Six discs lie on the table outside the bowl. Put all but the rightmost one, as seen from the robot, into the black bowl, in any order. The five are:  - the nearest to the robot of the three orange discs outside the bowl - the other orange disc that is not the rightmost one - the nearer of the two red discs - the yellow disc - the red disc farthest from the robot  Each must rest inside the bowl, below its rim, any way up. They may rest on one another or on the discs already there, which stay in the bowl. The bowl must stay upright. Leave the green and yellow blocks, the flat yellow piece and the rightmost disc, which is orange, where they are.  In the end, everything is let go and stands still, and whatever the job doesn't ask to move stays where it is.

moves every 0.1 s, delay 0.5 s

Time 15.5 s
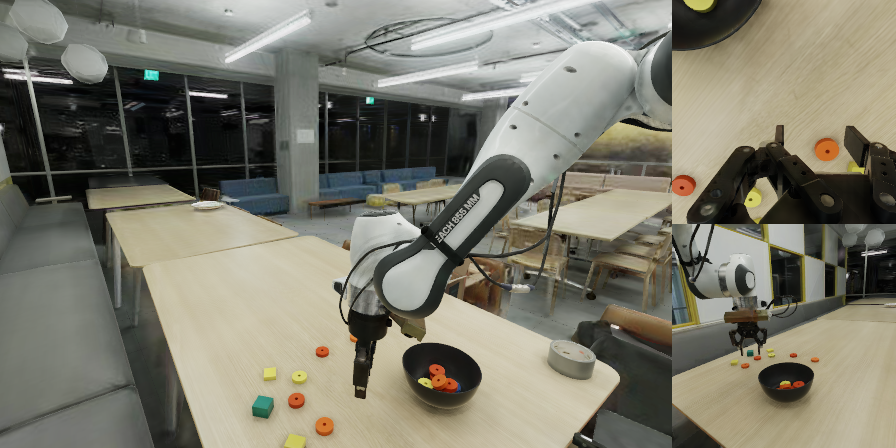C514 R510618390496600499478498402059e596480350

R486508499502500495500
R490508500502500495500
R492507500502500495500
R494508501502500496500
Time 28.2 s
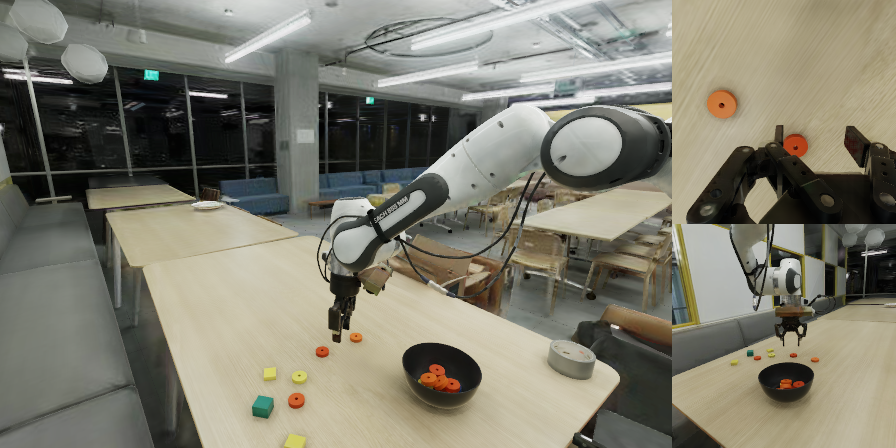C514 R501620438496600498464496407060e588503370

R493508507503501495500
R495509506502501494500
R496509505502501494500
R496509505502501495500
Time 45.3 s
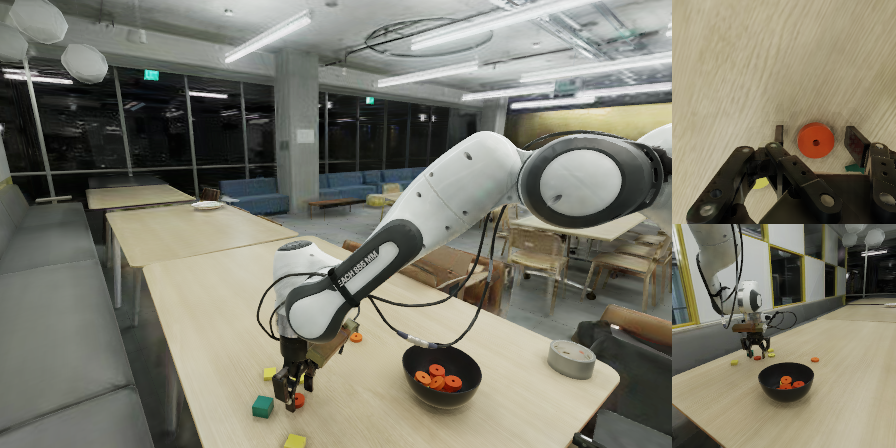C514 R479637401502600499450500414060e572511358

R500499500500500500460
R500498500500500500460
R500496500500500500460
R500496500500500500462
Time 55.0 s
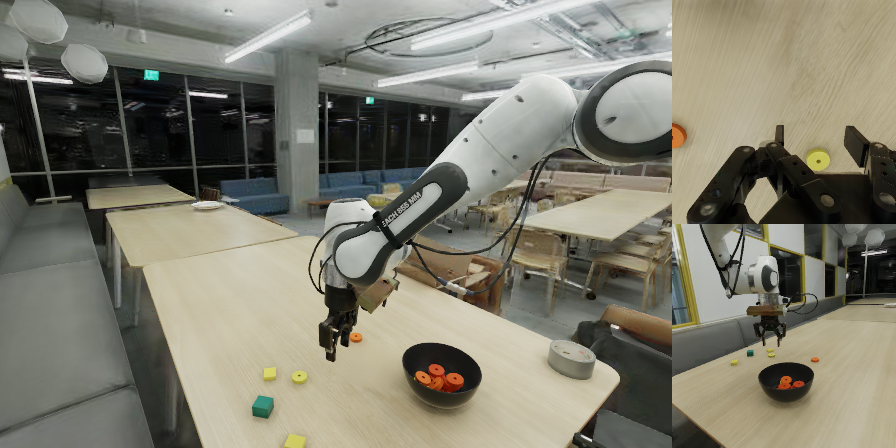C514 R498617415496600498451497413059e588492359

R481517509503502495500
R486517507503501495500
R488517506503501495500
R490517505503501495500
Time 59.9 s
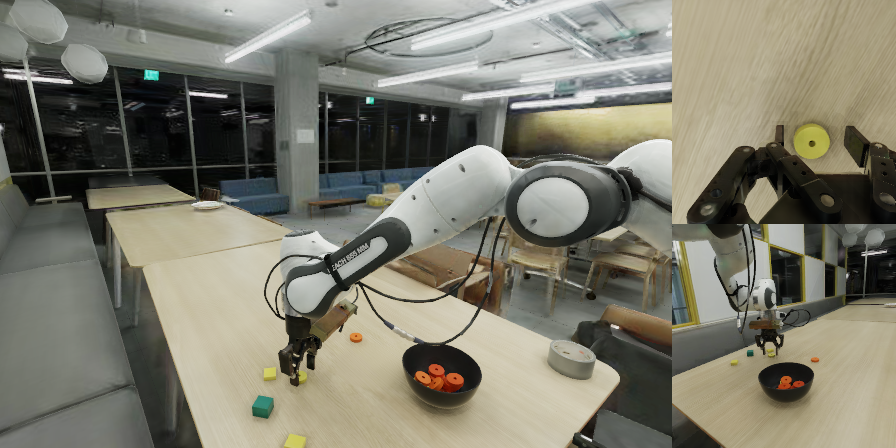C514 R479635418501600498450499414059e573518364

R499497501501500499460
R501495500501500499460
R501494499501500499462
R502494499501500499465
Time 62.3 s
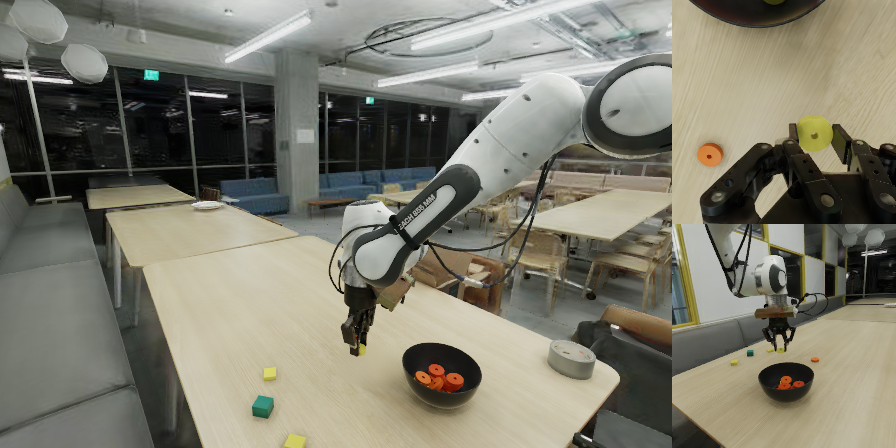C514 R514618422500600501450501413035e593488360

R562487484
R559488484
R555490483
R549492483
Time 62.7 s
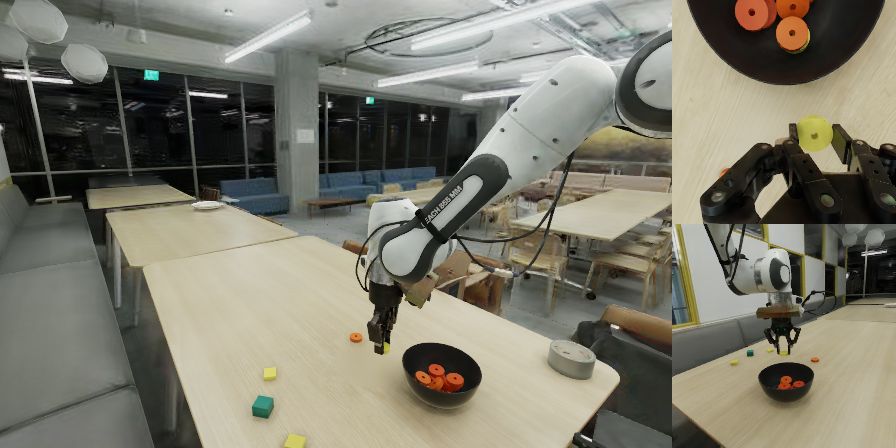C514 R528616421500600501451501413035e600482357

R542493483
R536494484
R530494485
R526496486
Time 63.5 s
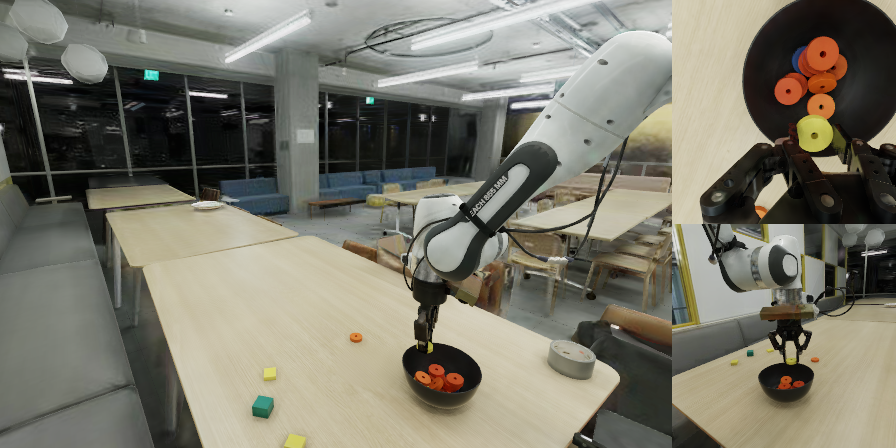C514 R551614419501600500451501413035e611474350

R520500488
R517498488
R515496489
R513495489
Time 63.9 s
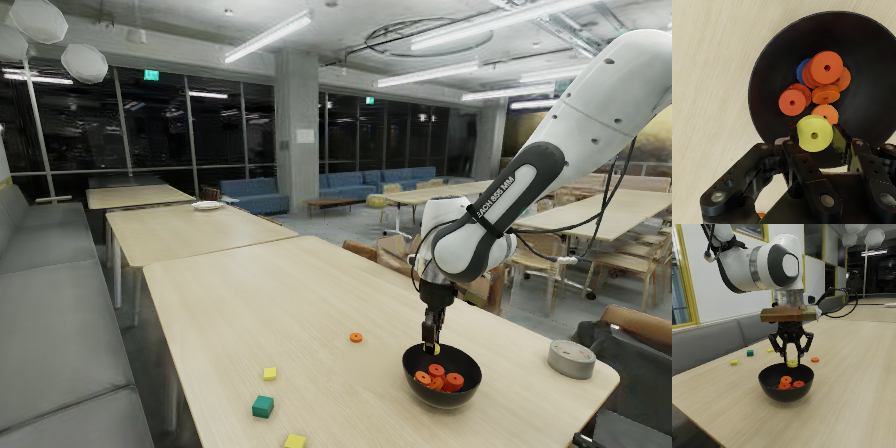C514 R554615418501600501451501413035e612473350

R512494489
R512494489
R512494489
R511495490
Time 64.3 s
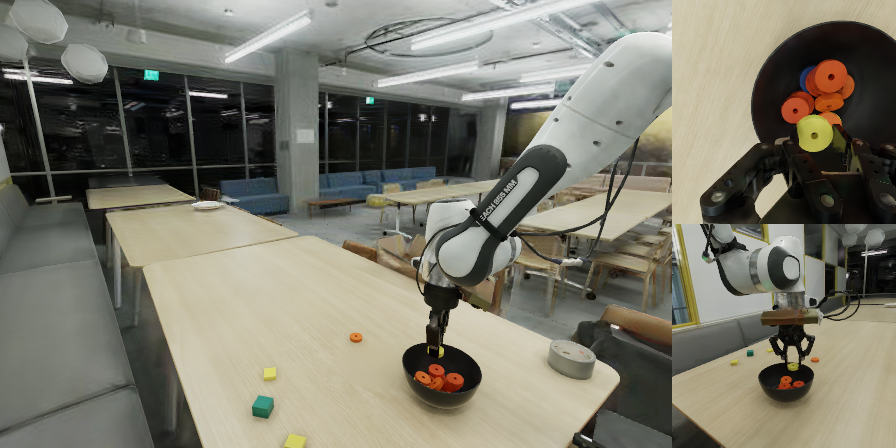C514 R557617418501600500451501413035e612473350

R508496492
R505498495
R501500497
hold
R498502501
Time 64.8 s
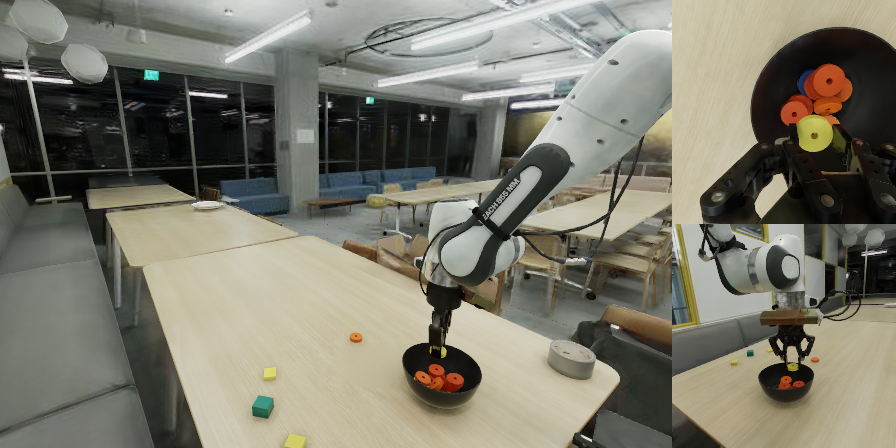C514 R558616417500600500450500413035e613472349

R498502502
R498502502
R498502502
R498502502
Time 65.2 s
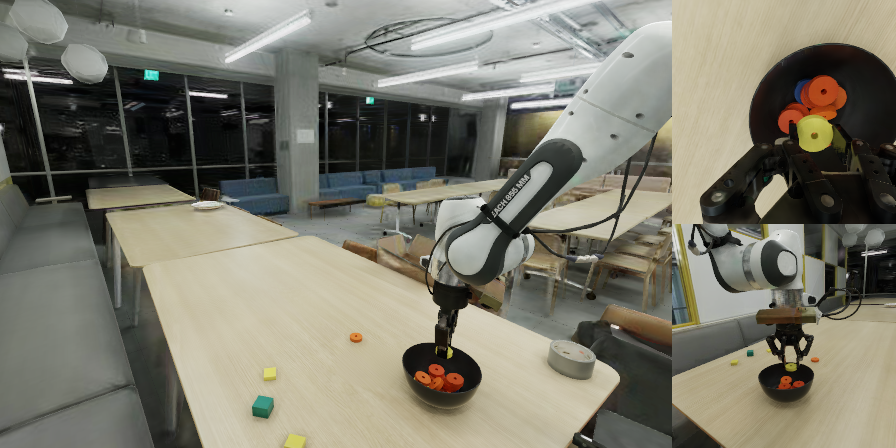C514 R560615415500600500450500414035e615471346

R498502502
R498502502
R498502502
R498502502
R498502501
R498502501
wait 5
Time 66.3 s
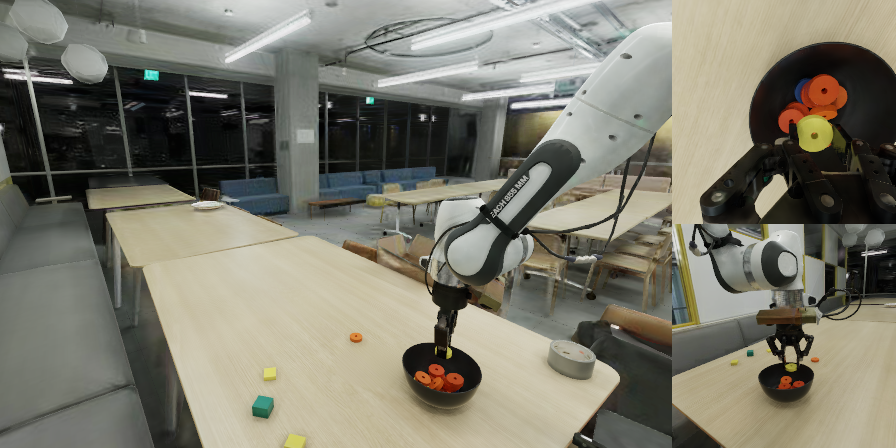C514 R560615415500600500450500414035e615471347

R498510501
R495521504
R494528504501500501490
R495532504
R496528503
R498521503
R498513503500500499514
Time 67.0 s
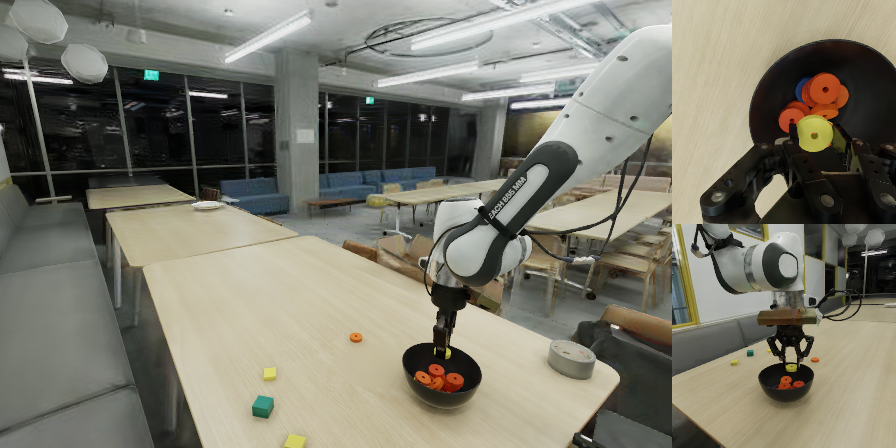C514 R559616416500600500450500414035e614472348

R499507503501500499512
R502499500500500499512
R505494496500500498506
R505479496
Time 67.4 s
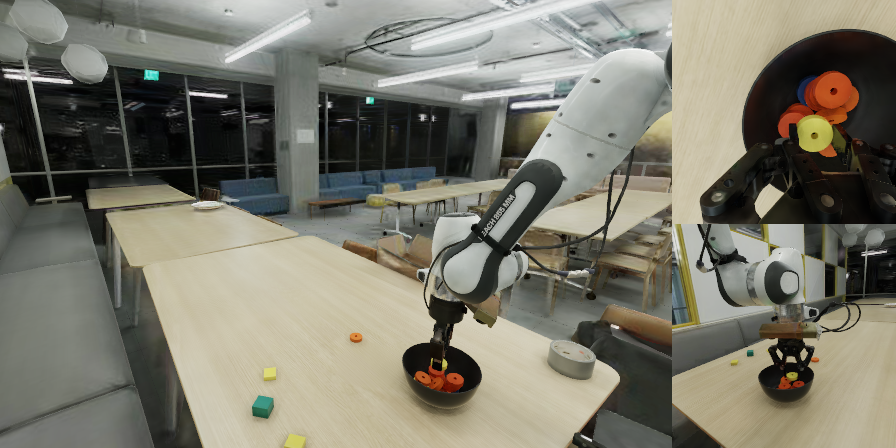C514 R558624416498600500450499414035e611475353

R505464496
R506444496500500498537
R506430494499500498537
R507426493499500498534
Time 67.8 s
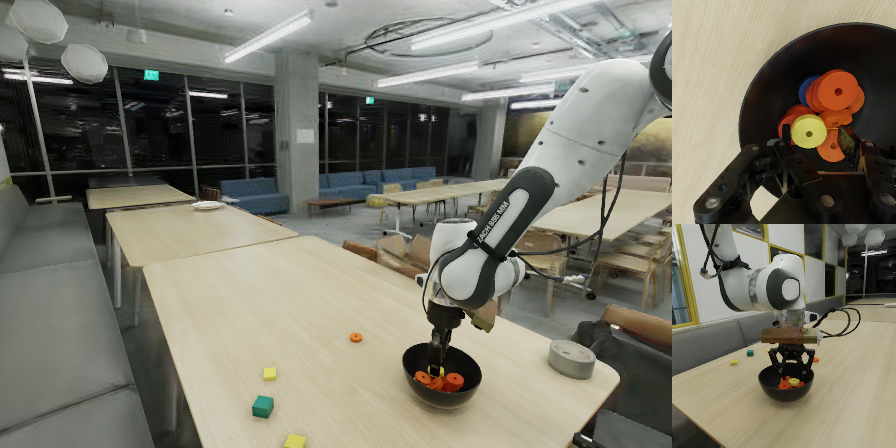C514 R558627416498600500449499414047e610476355

R507428491499500498525
R508439490499500498517
R508450489499500499509
R507468490
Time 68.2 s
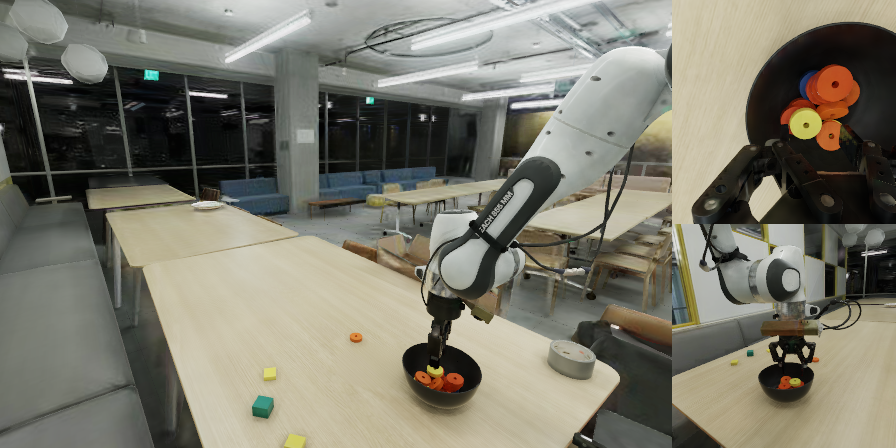C514 R557620417499600500450500414054e612474351

R507482490
R507492491498500498500
R507497491497500498500
R507497491498500498500
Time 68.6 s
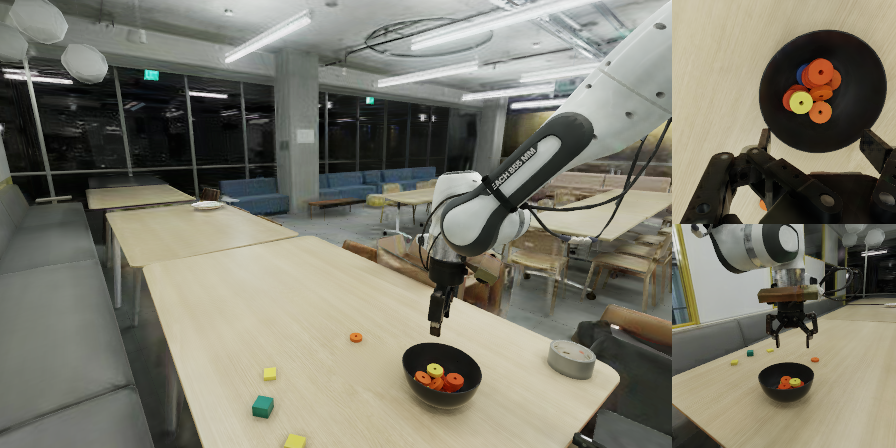C514 R557601418499600501449500414084e619468341

R506497492
R505496493
R504496495
R503496496
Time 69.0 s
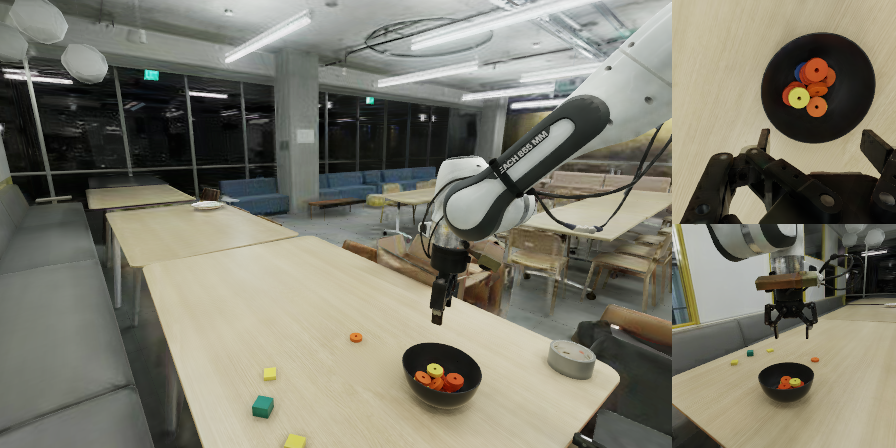C514 R557596418498600502449501414084e621467337

R502498497
R501499498
hold
hold
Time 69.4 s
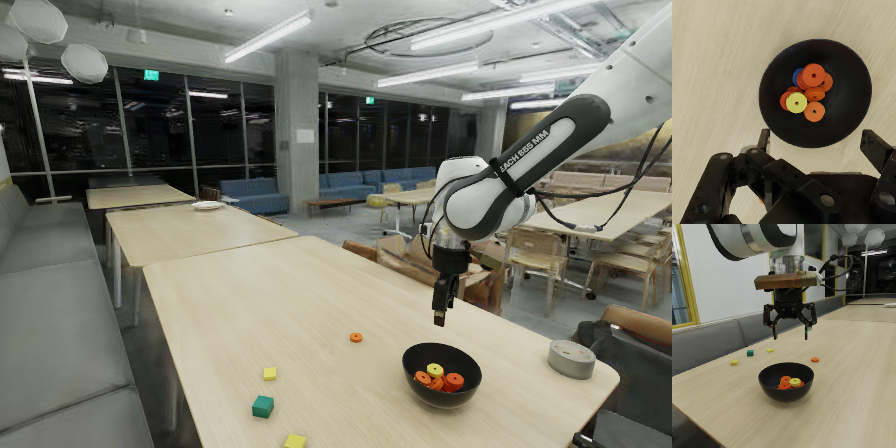C514 R558595416500600500450500414084e621467336

hold
hold
hold
hold
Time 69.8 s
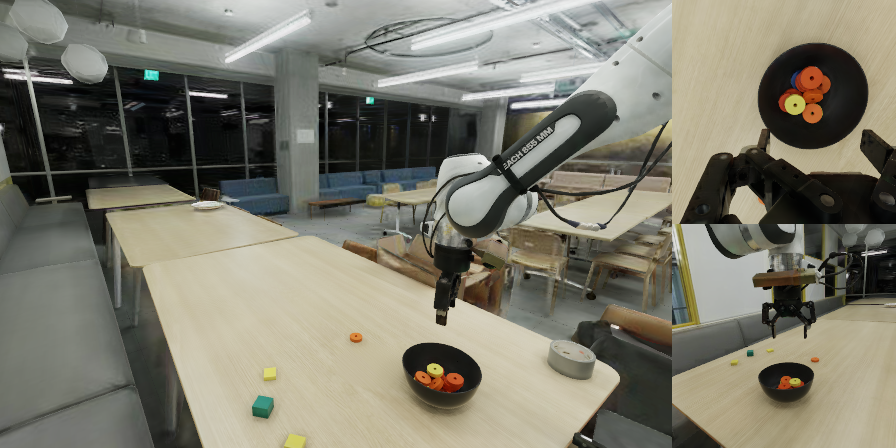C514 R559594415500600500450500414084e622466335

hold
hold
hold
hold
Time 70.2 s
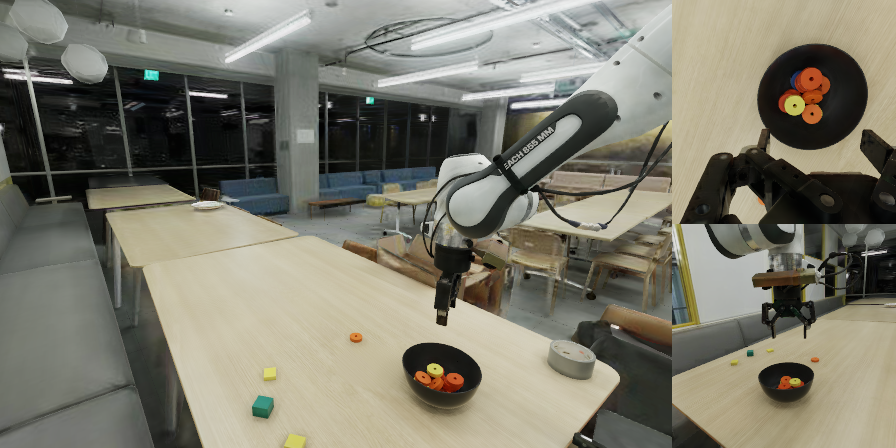C514 R559594415500600500450500414084e622466335

hold
hold
hold
hold
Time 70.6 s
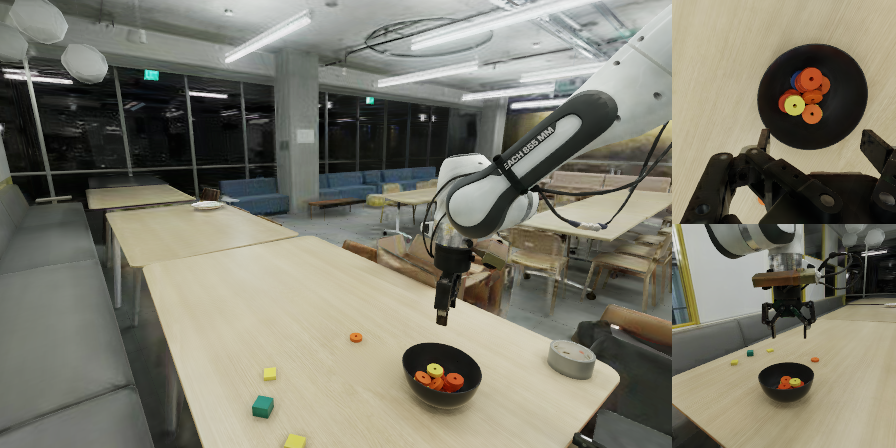C514 R559594415500600500450500414084e622466335

hold
hold
hold
hold
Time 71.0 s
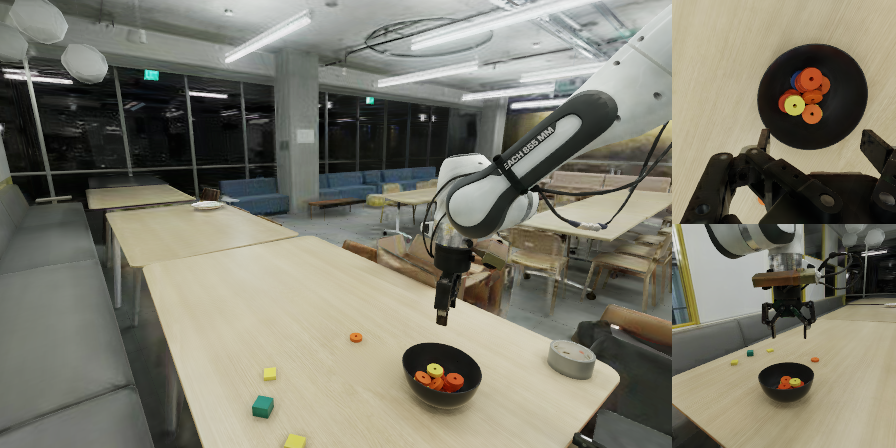C514 R559594415500600500450500414084e622466335

done
